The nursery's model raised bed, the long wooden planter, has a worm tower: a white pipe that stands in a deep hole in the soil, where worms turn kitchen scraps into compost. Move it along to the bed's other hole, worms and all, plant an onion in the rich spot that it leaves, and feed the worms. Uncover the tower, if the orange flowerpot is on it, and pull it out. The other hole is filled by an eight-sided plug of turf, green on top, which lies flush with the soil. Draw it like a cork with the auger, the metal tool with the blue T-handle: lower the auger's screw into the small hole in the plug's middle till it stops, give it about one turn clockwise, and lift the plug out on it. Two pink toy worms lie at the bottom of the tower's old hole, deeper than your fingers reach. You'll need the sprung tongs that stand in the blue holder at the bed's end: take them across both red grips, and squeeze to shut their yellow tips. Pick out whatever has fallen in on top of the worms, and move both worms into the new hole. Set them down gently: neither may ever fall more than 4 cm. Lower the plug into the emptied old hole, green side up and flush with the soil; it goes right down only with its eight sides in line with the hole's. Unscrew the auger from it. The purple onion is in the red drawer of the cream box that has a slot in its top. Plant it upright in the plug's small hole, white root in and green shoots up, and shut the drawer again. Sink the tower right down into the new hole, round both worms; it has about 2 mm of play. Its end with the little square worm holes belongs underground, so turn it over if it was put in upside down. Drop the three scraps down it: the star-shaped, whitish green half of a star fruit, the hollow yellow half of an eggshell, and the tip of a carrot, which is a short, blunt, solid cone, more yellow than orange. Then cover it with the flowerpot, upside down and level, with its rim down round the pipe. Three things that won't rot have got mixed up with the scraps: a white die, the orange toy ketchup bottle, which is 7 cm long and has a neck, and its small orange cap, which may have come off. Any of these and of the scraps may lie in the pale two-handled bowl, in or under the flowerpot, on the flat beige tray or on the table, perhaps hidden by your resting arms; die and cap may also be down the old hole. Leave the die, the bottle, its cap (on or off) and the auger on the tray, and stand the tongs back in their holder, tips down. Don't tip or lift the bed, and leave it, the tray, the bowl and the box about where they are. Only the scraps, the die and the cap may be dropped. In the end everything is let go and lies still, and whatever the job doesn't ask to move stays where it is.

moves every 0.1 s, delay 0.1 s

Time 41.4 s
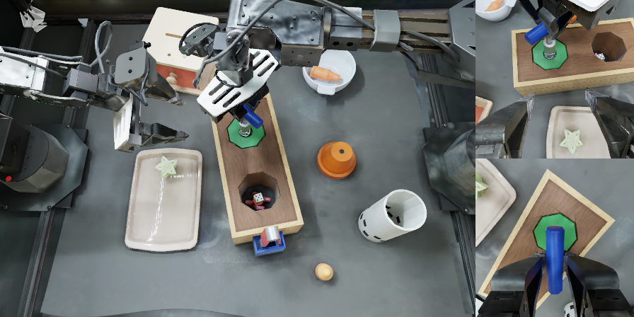C569 R497638325500600501428500431017 L472632320575565506509499400058

R501497503 L500502503
R501497503 L500501503
R501497502 L500501503
R502497503 L500501503
R501497502 L500501502
R501497502 L500501503
R501497502 L500501503
R501497502 L500501502
R501497502 L500502502
R501498503 L500501502
R502497503 L500501503
R501497502500500500528 L500501503500499500484
R501498502500500500528 L500502503500499501484
R501497503500501500522 L500501502500499500491
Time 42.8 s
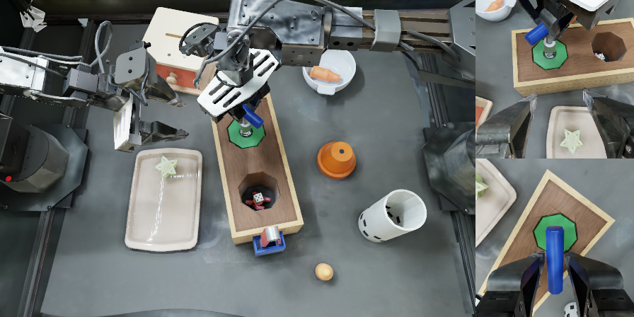C569 R497638325500600501428500431031 L472632320575565506509499400047

R501497503500501500505 L500501502
R502497503 L500501502
R501496503 L501501502
R502496503
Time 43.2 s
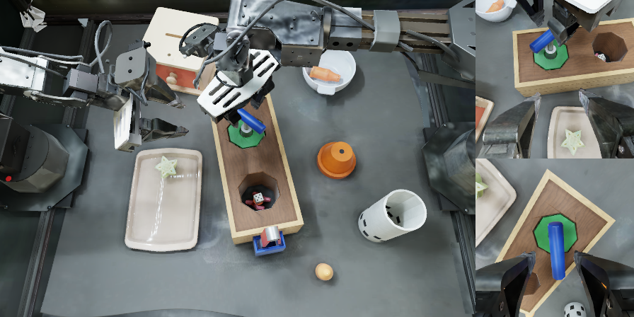C569 R497638325500600501428500431044 L472632321576565507509500400043

R501496503 L500502502
R501496503 L500502501
R501496503 L500502501
R501496504 L500502501
R501484503 L500502501
R501472503 L500502501
R506467500500498501500 L500502501
R511467497500496501500 L500502501
R528473490500489502500 L503502502493494503500
